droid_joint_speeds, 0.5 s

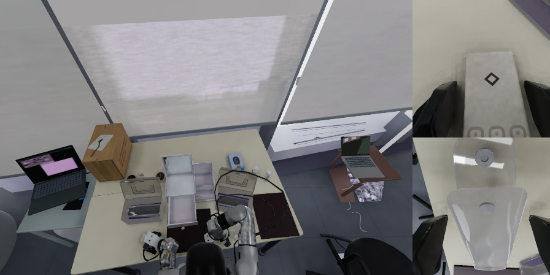R joints -99 -26 106 -20 95 75 -12, 184 -109 18, 6 -32 -94, 98 19 0, 71. L joints 10 6 5 -29 -35 26 73, 195 294 10, 35 78 -52, 91 -41 -1, 58. Camera -46 6 1071, 65 -4 -76, -7 -100 0

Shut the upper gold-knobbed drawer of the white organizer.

[-0.27, -0.66, -0.15, -0.51, -0.50, -0.10, 0.71, 0.10, 0.25, 0.11, -0.11, -0.61, -0.09, 0.30, 0.06, 0.26]
